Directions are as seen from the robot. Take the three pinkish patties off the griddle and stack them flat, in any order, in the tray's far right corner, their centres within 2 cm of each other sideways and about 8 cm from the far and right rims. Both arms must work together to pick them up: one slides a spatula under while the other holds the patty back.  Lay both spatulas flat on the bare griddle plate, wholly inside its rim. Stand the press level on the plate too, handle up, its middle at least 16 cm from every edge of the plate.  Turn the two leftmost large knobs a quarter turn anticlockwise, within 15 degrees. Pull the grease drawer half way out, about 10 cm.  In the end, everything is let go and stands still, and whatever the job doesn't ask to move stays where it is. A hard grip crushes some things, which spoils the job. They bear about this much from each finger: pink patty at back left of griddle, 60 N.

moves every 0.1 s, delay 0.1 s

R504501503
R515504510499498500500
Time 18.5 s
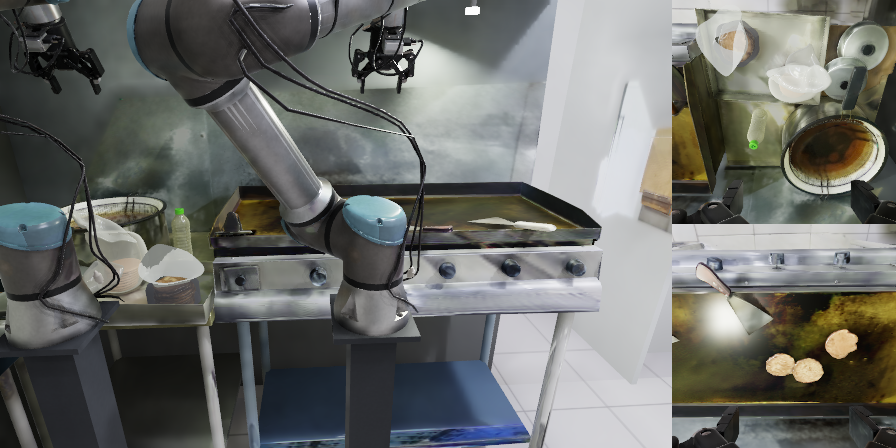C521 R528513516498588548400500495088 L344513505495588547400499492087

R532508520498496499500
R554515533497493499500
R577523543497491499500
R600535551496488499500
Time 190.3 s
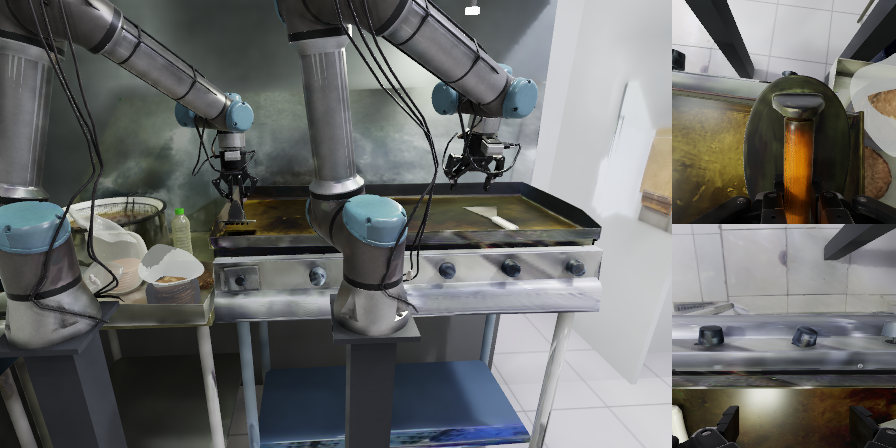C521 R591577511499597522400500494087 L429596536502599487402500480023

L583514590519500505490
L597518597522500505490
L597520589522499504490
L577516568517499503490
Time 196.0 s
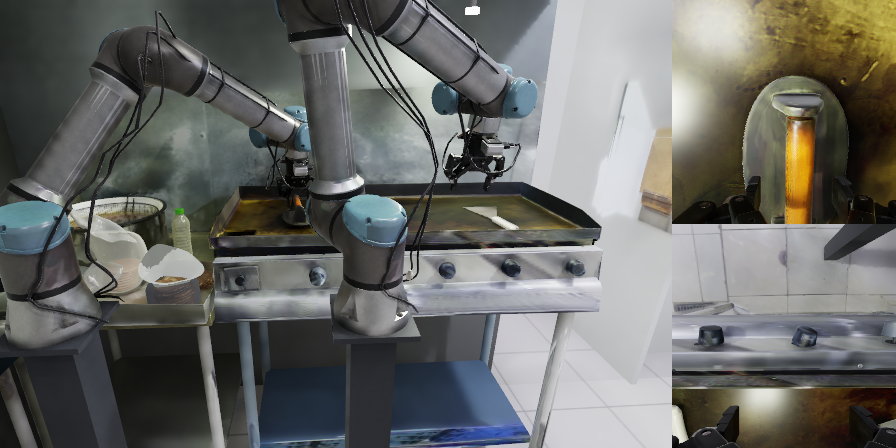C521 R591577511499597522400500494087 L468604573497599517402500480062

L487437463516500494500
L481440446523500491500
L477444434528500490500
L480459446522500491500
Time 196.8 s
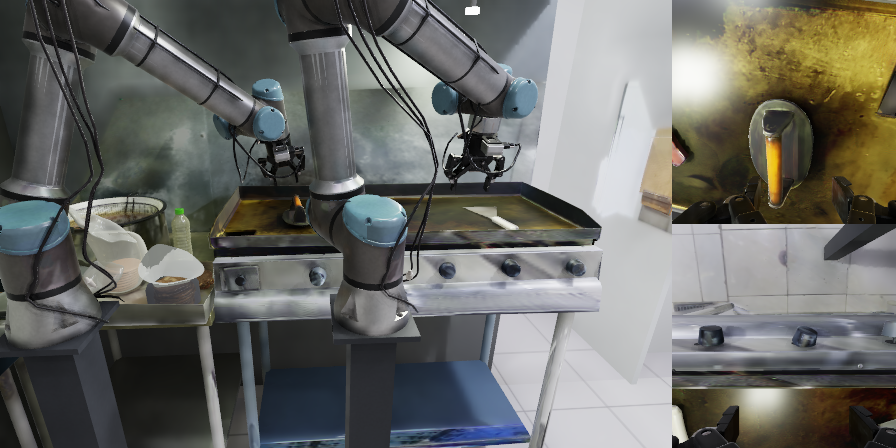C521 R591577511499597522400500494087 L461579552508589546403517483062

L479462445523500491500
L478461443524500490500
L477460441525500490500
L476455435527500489500
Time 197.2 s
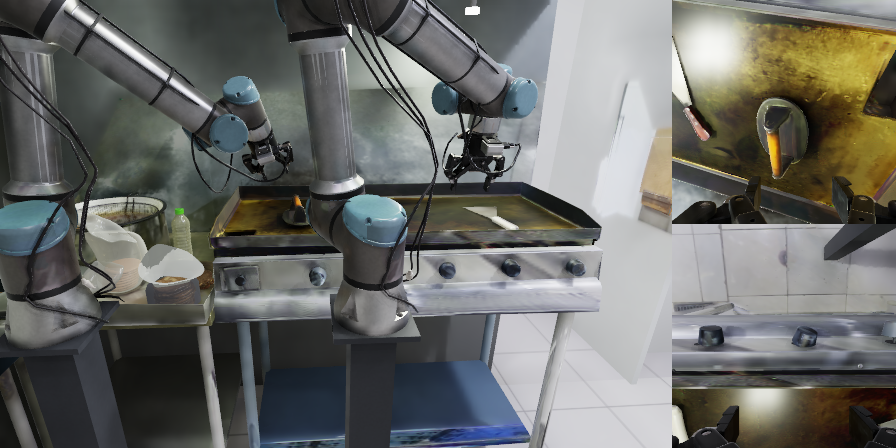C521 R591577511499597522400500494087 L455568536515574566405530489062

L474451429529500489500
L479462445523500491500
L484474462516500494500
L490486479509500496500
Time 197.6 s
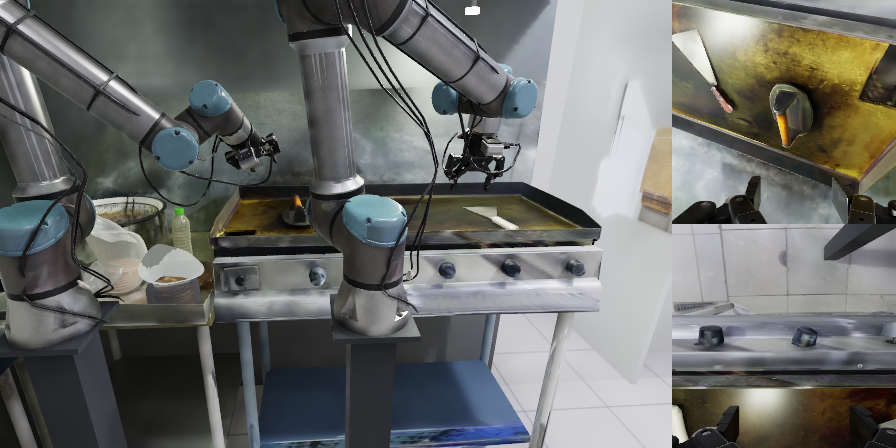C521 R591577511499597522400500494087 L450558522520558579408538495062

L495493490505500498500
L497497495
L499499498
hold
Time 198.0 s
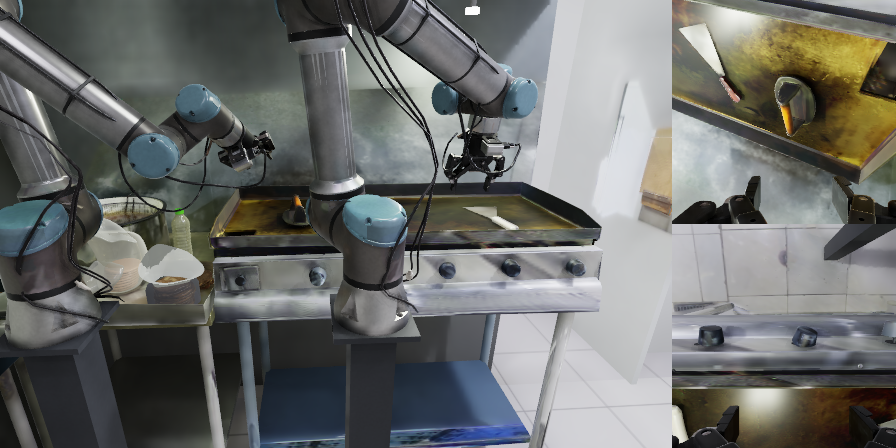C521 R591577511499597522400500494087 L448555518522553582409541498062

hold
hold
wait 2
L502504499499501502500
L505513497499503508500
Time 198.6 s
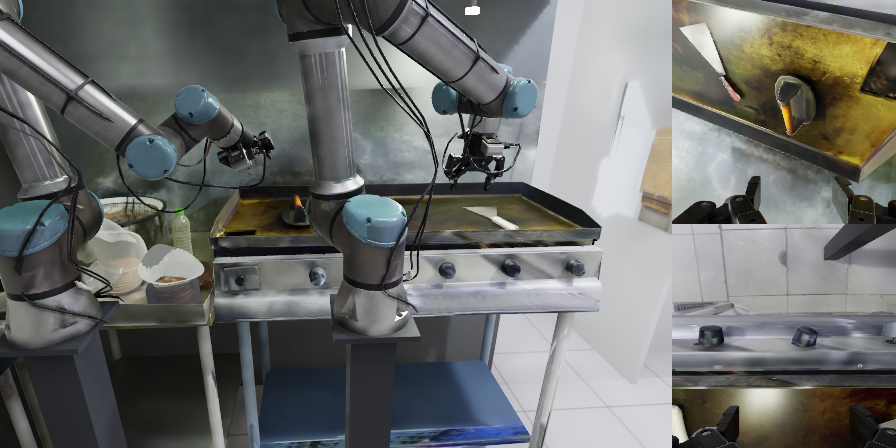C521 R591577511499597522400500494087 L448556518522553582409541498062

L510528492500507518500
L515545486500512531500
L519563479500518544500
L519579473501524556500
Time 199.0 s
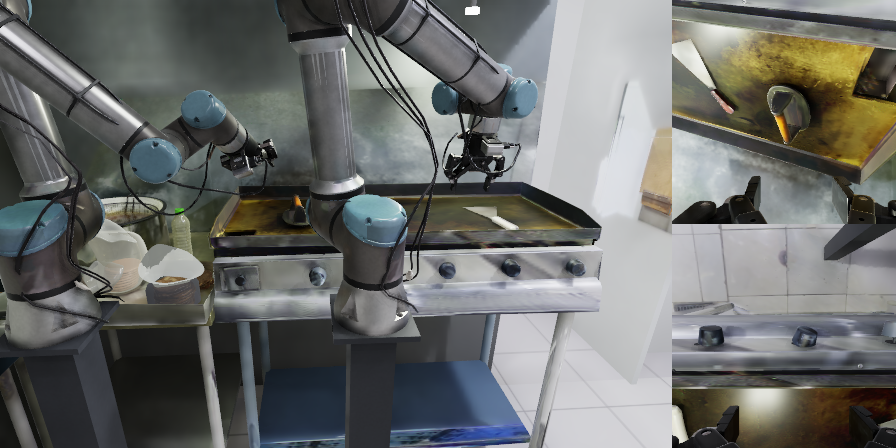C521 R591577511499597522400500494087 L450561516519556581404528503062

L517592467501530567500
L512601461501535577500
L505605457501539585500
L497606455501542591500
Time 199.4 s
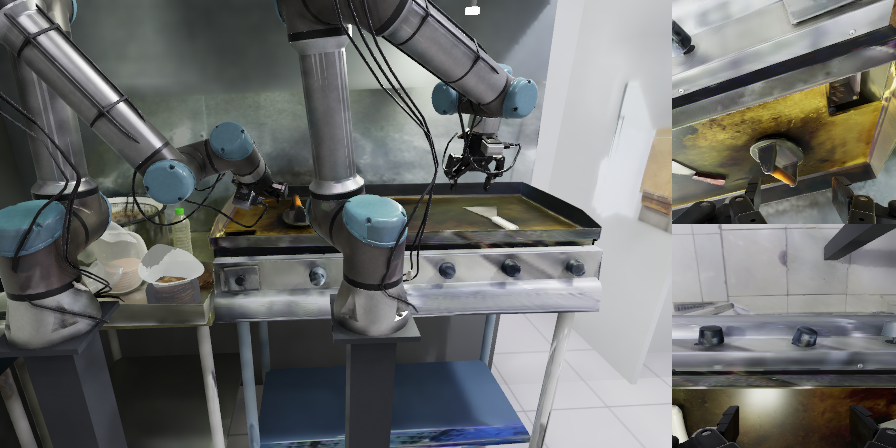C521 R591577511499597522400500494087 L455583509506562579406477525062

L488603455501545596500
L480596456501546599500
L473587460501546601500
L468576464501545601500
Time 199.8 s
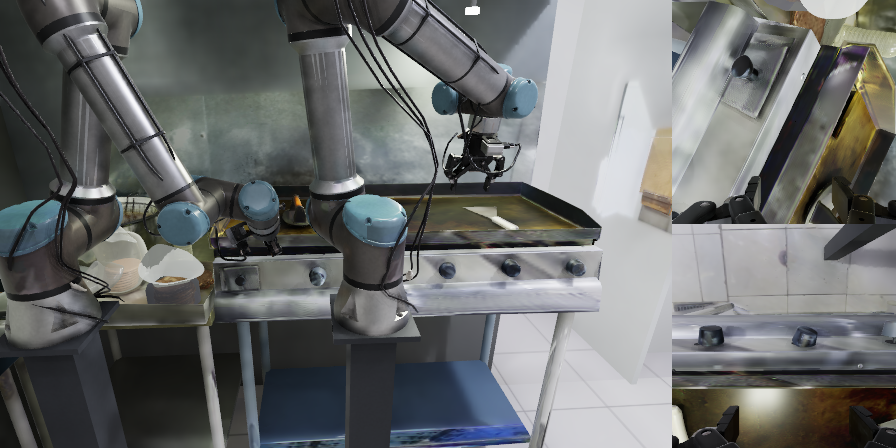C521 R591577511499597522400500494087 L453608498487558581463422550062

L465564469501542600500
L464552474502539597500
L466541479503535592500
L469532483504531585500
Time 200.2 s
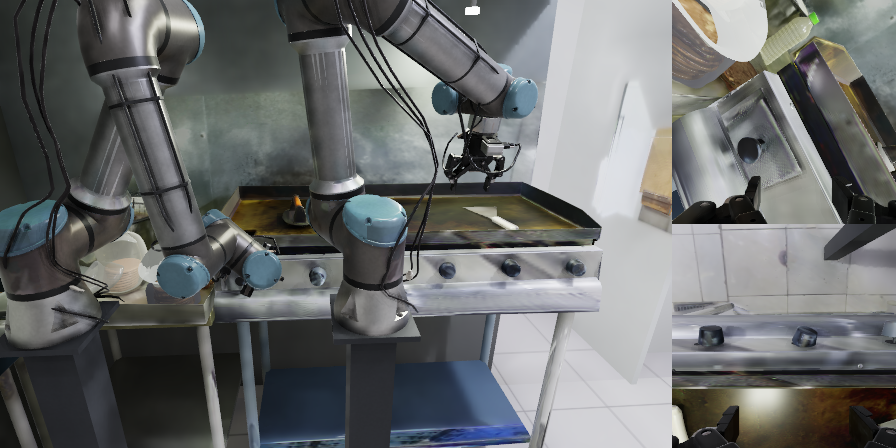C521 R591577511499597522400500494087 L445625490476540588550427547062

L474523487505526576500
L479516490505521566500
L484511493505516553500
L489507496504512539500
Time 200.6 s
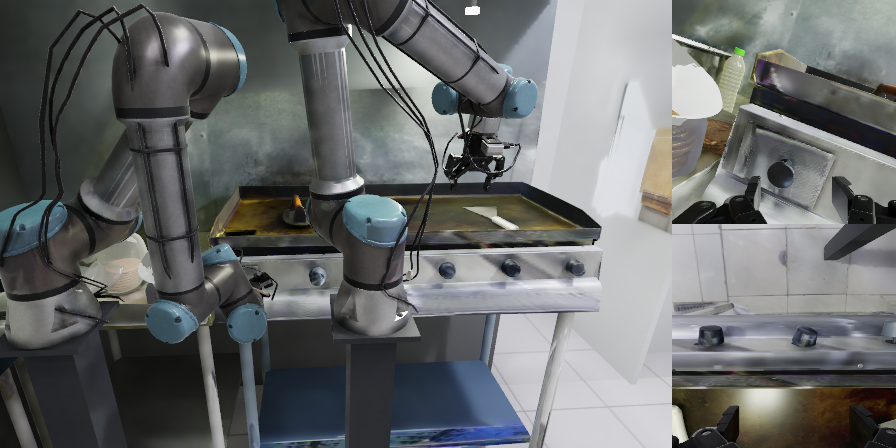C521 R591577511499597522400500494087 L437632487477519596594480526062

L493504497502507525500
L496502499501504514500
L498500499501502507500
L500500500500501503500
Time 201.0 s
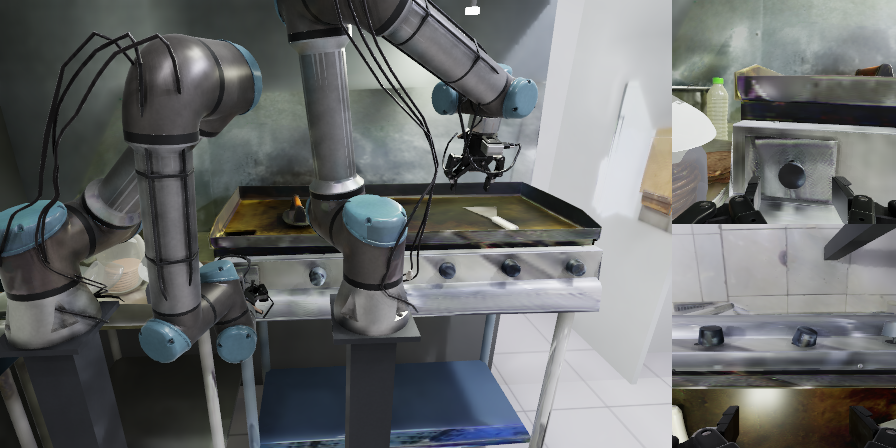C521 R591577511499597522400500494087 L436633486480513597598498521062

hold
hold
hold
hold
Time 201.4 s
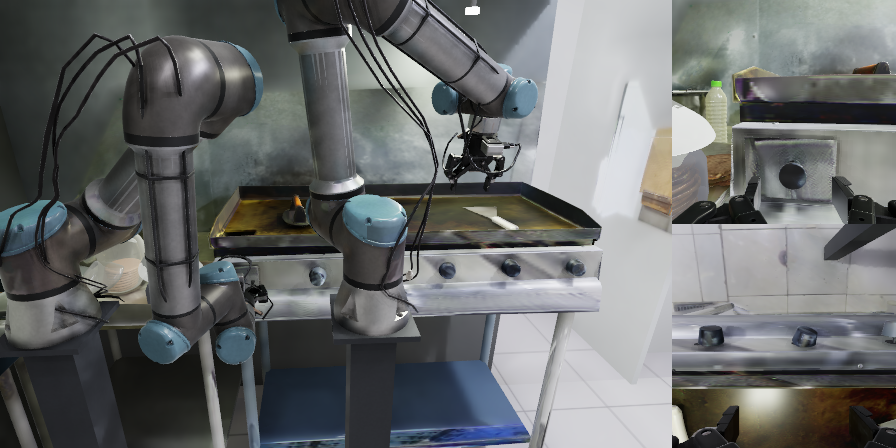C521 R591577511499597522400500494087 L436633486480512597598500520062

L499501505500500500484
L497503511500500500484
L495504516500500500484
L493505520
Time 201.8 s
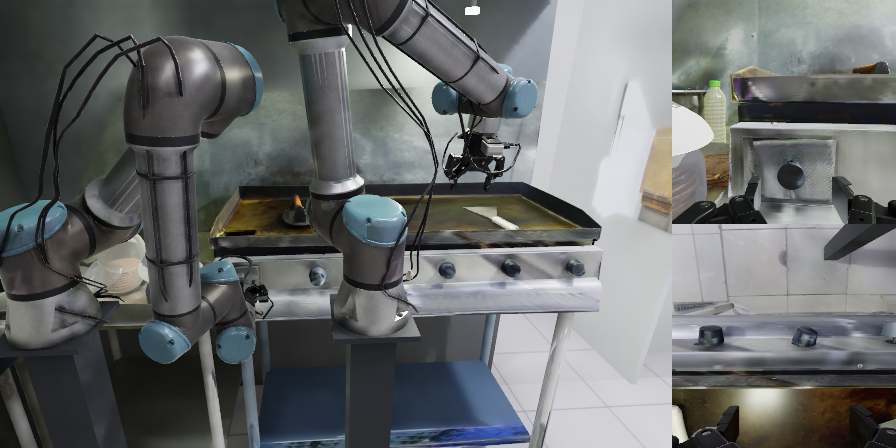C521 R591577511499597522400500494087 L436633487480512597598500520055

L493506522500500500490
L492506523
L492506523
L494505523
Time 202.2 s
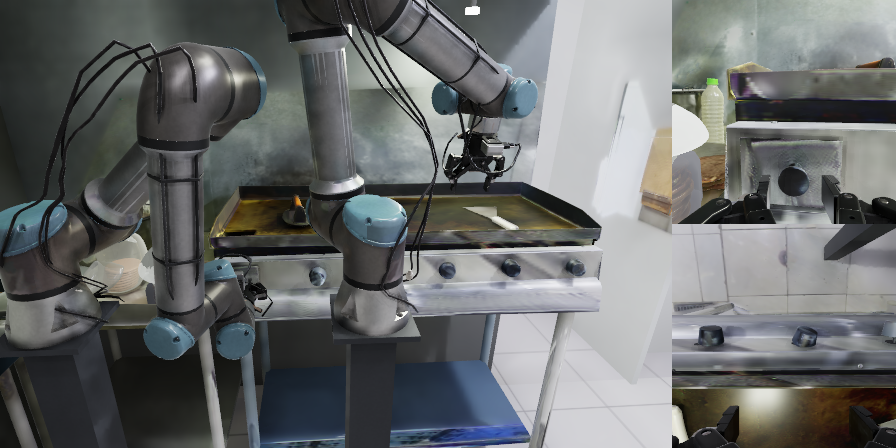C521 R591577511499597522400500494087 L434635492481512597598500520046

L495503523
L496502517
L497501512
L498501507
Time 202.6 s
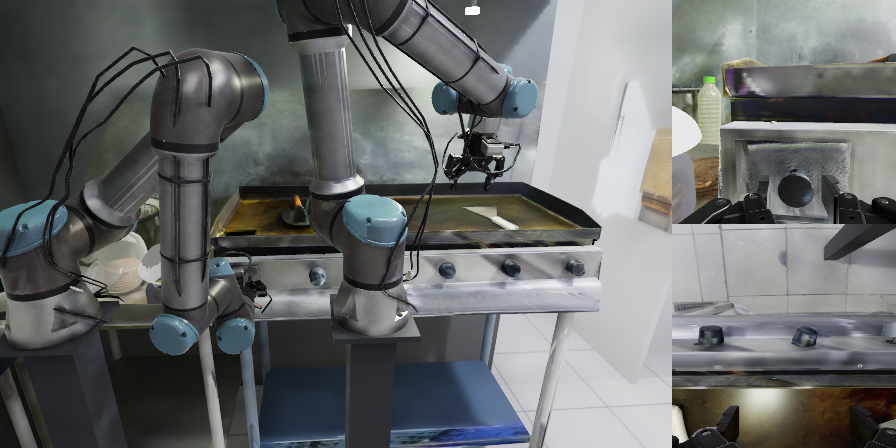C521 R591577511499597522400500494087 L433635497481512597598500520046

L499500503
L499500502500500500484
L499500501500500500484
L499500501500500500484
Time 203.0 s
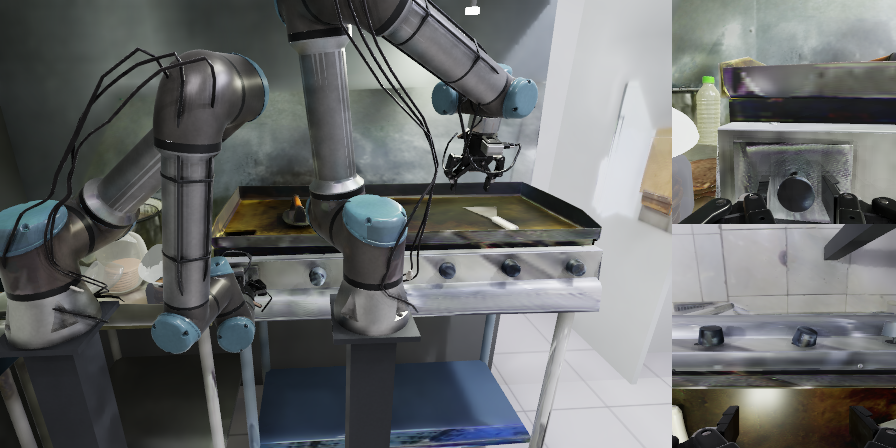C521 R591577511499597522400500494087 L433635498481512597598500520046

hold
L499500500500500500490
L500500498
L499498495
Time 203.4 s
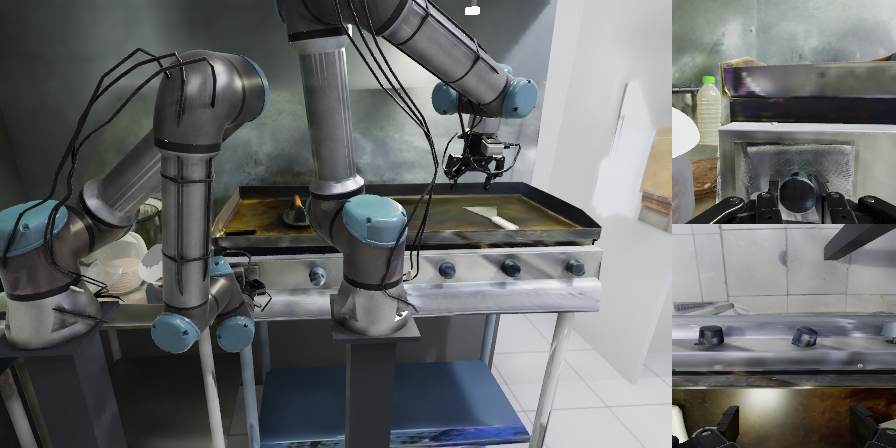C521 R591577511499597522400500494087 L433635498480512597598500520031

L499498496
L499498497
L499498498
L499498499
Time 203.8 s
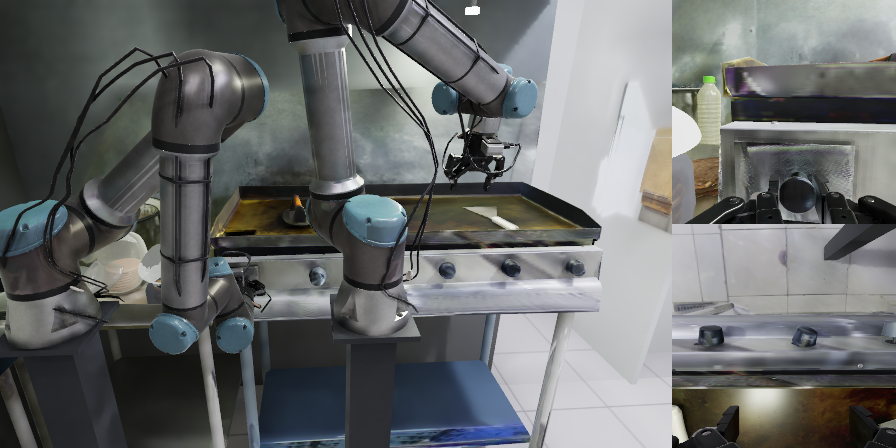C521 R591577511499597522400500494087 L433635497481512597598500519031

L499498499
L499498496
L499499493
L500499489
L500499485
L500499481
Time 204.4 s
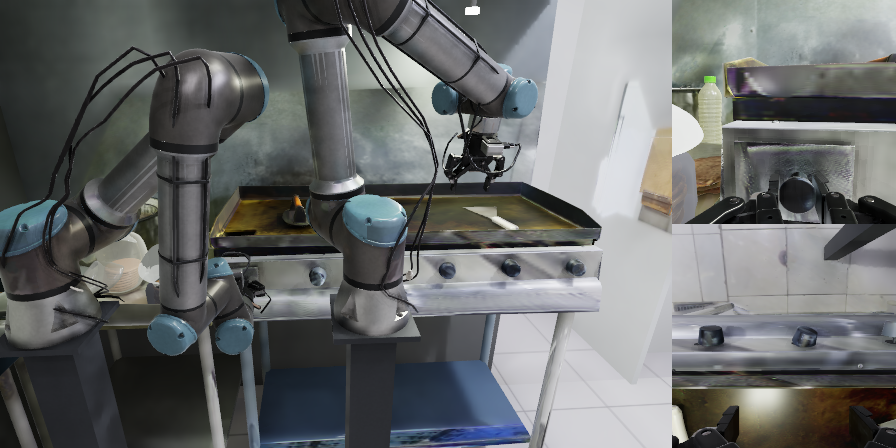C521 R591577511499597522400500494087 L433635496481512597598500519031

L500499478
L500499476
L500499475
L500499475
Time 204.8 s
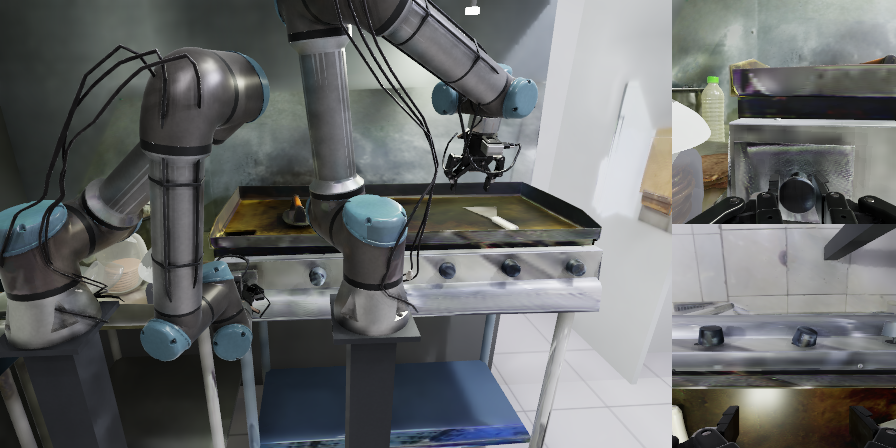C521 R591577511499597522400500494087 L433635490481512597598500519031

L500499475
L500499475
L500499479
L500499479
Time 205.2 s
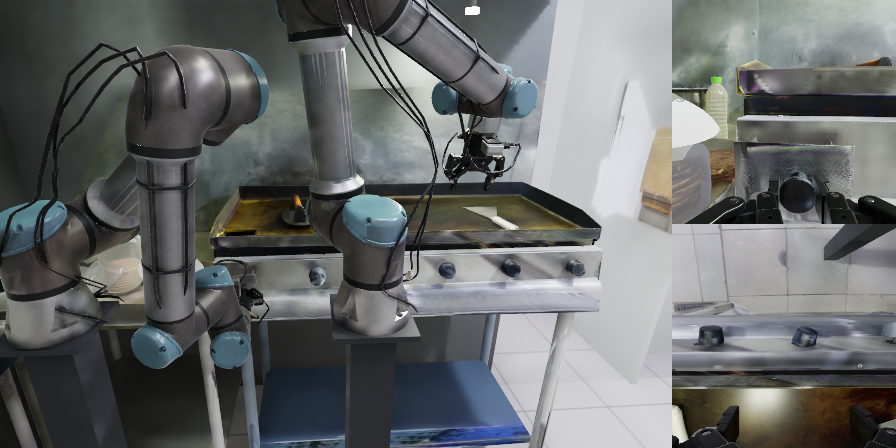C521 R591577511499597522400500494087 L434635484481512597598500519031

L500499479
L500498477
L500498476
L500498475
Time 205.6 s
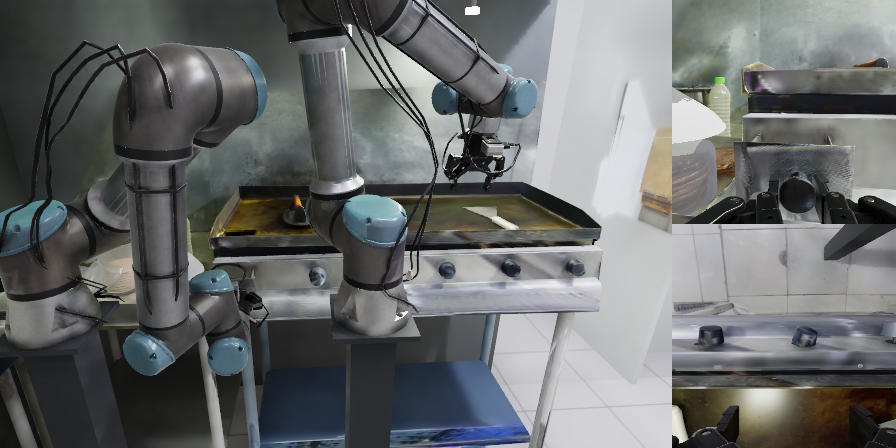C521 R591577511499597522400500494087 L434635480481512597598500519031

L500498475
L500499475
L500499480
L500498485
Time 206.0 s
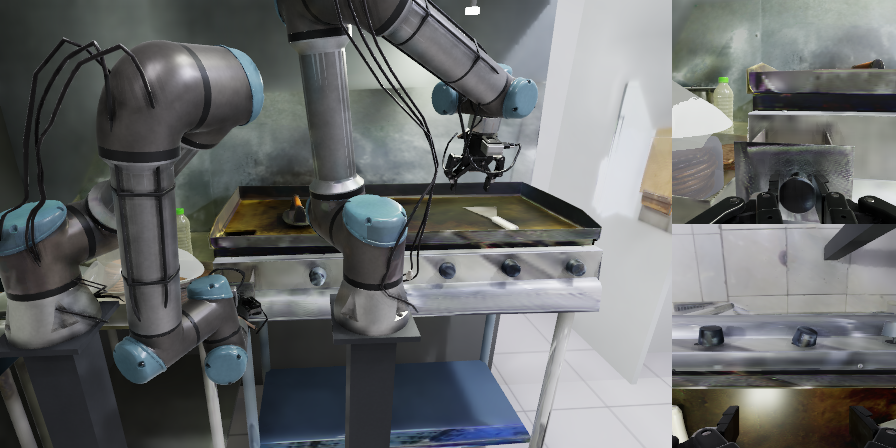C521 R591577511499597522400500494087 L434635474481513597598500519031

L499498491
L499499495500499500529
L499499497501499500529
L499499498501499500529
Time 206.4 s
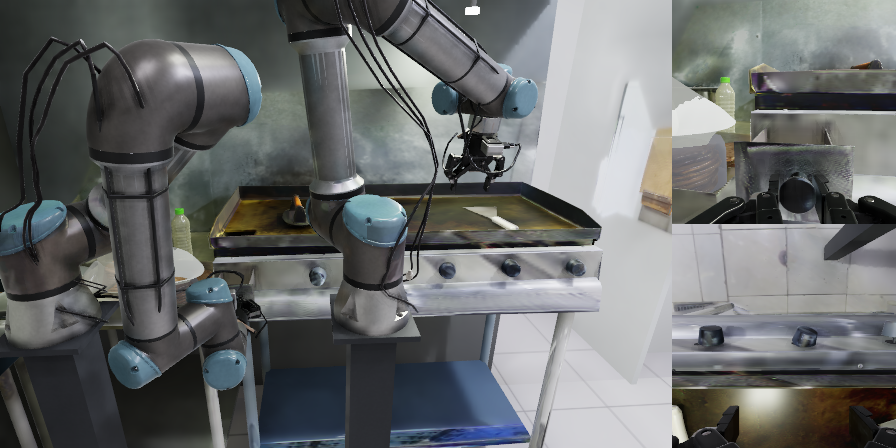C521 R591577511499597522400500494087 L434635472481513597598500519031

L499499499501500500529
L500499499500500500522
L500500499500500500507
hold
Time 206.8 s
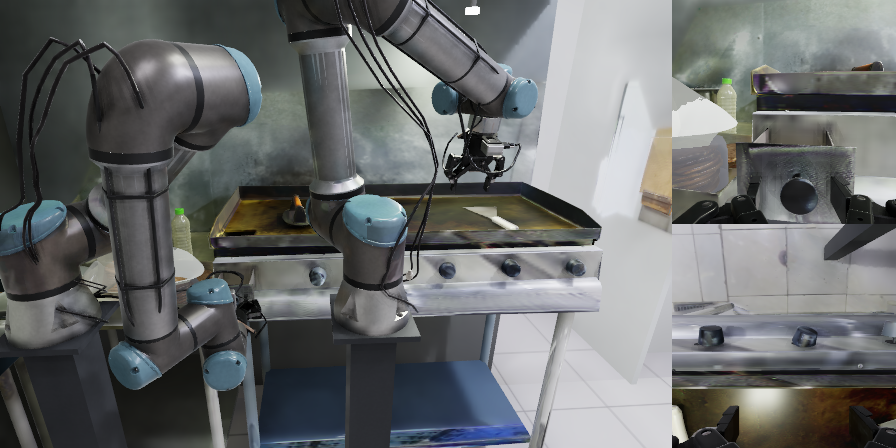C521 R591577511499597522400500494087 L434635472480512597598500520059

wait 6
L501493489
L502486478
L502479467
L503474460
L502479468
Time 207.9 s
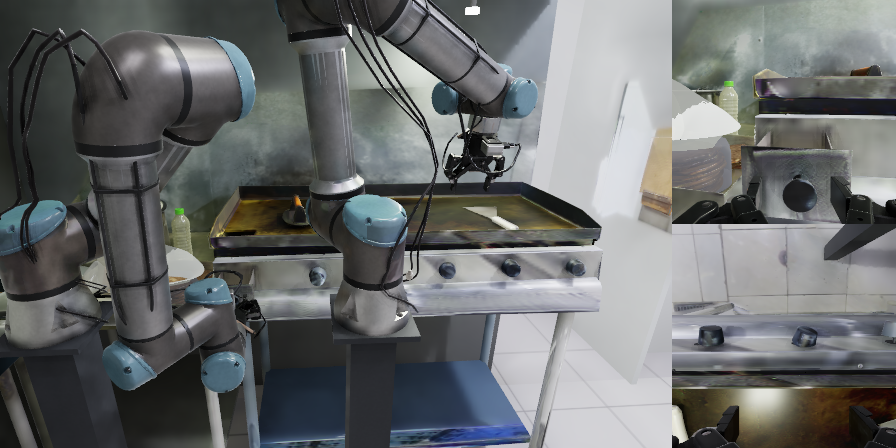C521 R591577511499597522400500494087 L435632466480512597598500520060

L501485477
L500491487
L500496493
L500498497
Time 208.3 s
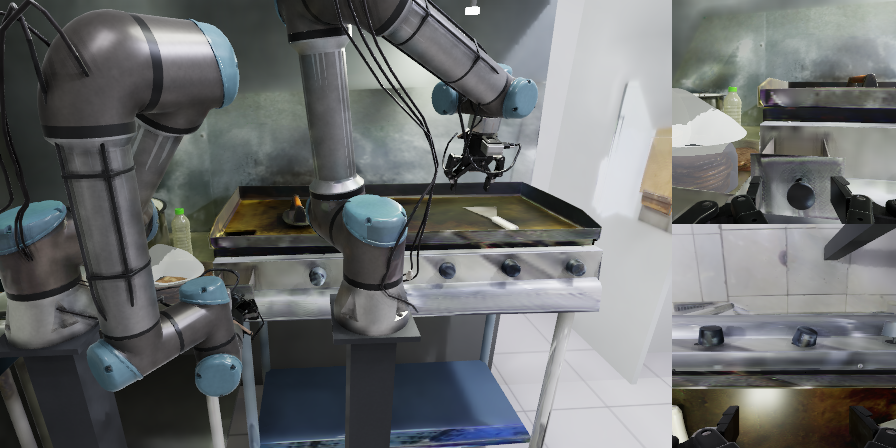C521 R591577511499597522400500494087 L435628461480512597598500520060

hold
hold
hold
hold
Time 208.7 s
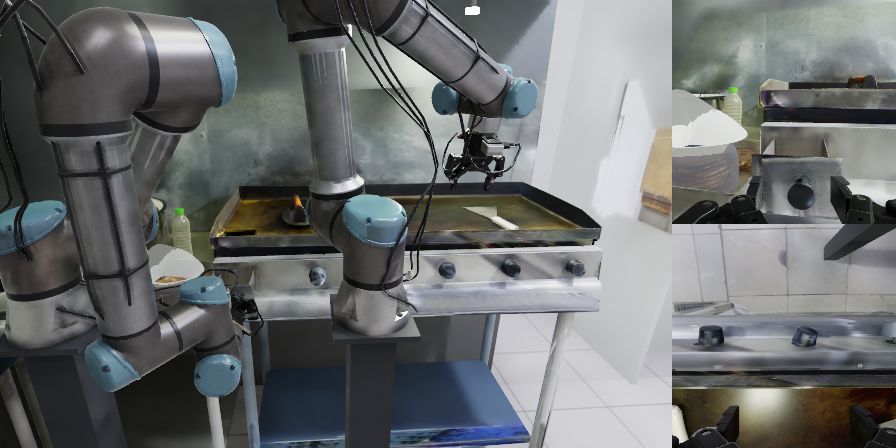C521 R591577511499597522400500494087 L435628460480512597598500520060

hold
hold
hold
hold
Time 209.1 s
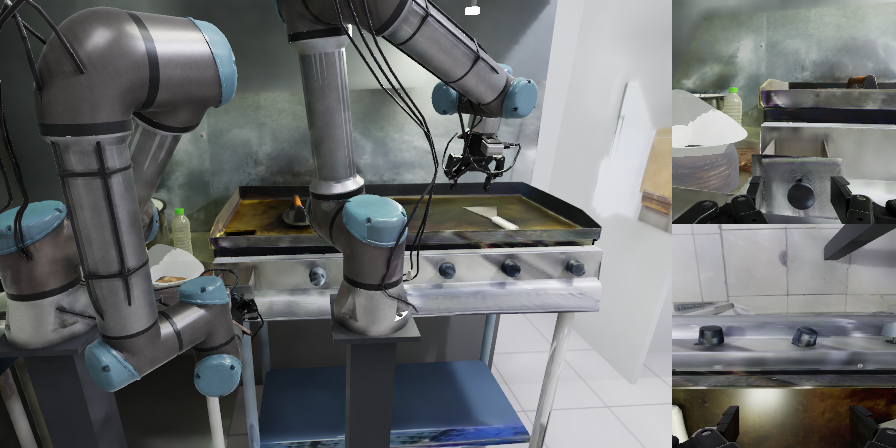C521 R591577511499597522400500494087 L435628460480512597598500520060

hold
hold
hold
hold
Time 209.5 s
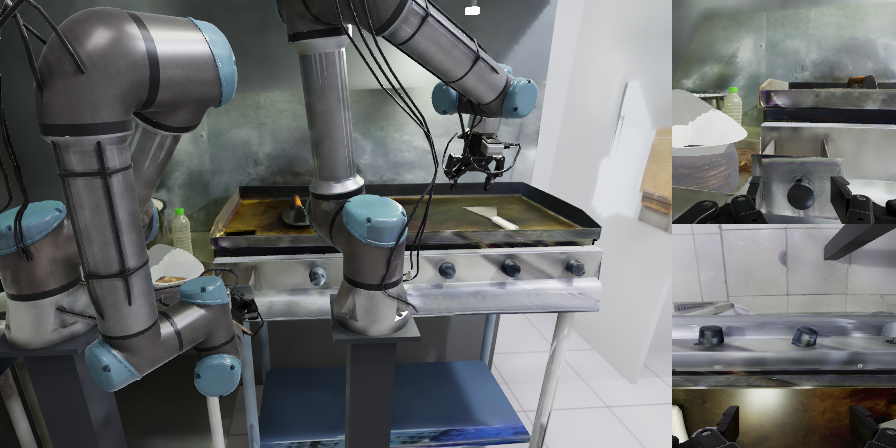C521 R591577511499597522400500494087 L435628460480512597598500520060

hold
hold
hold
hold
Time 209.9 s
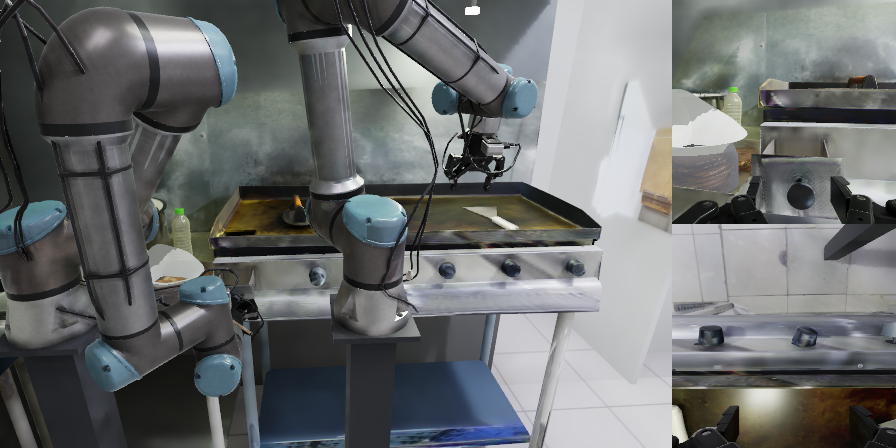C521 R591577511499597522400500494087 L435628460480512597598500520060

done
